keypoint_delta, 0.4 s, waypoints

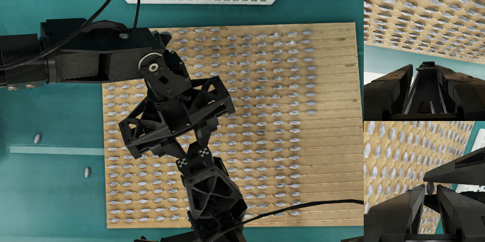R 2 584 -21, -30 69 66, -31 -72 61, 6. L -4 584 -8, 25 83 -51, 90 -1 43, 17. Camera 686, -3 100 5, 100 3 0

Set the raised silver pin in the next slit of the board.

R499493501502510491494488509 L500500498497499498505499502
